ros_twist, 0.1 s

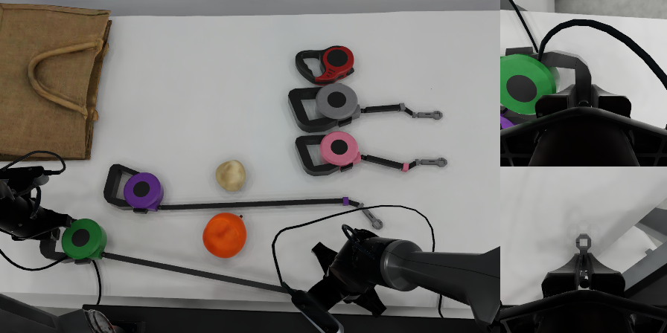R 124 -79 43, -3 -1 -100, -71 -71 2, 8. L 195 467 65, -3 -1 -100, -6 100 0, 19. Camera 10 15 864, 38 9 -92, 5 -100 -7

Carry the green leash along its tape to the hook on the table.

right_twist: {linear: {x: 0.001, y: 0.001, z: 0.078}, angular: {x: 0.00, y: 0.00, z: 0.00}}
right_gripper: {position: 0.000}
left_twist: {linear: {x: -0.003, y: 0.004, z: 0.106}, angular: {x: 0.00, y: 0.00, z: 0.00}}
left_gripper: {position: 0.000}
